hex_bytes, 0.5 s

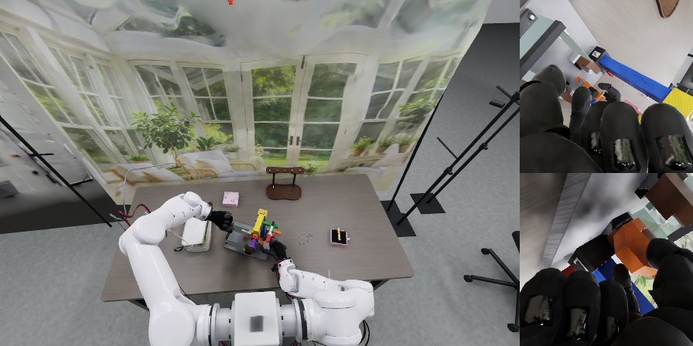R 5 1200 517, -92 24 30, -31 2 -95, 33, tips -22 -129 207, -9 -165 201, -10 -118 108, 4 -116 106, 15 -113 97. L -175 1074 565, 6 97 25, 96 1 -28, 19, tips -11 144 196, -2 157 183, -8 128 111, 4 125 96, 20 119 86. Camera 1268, -1 76 65, 100 1 0

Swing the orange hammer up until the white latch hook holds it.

80480A87C8057F47F8BDD81E7DF7F58168297ED800800800800800800800800800800800800800800800C5B800800800800800800800800800800800800800800800
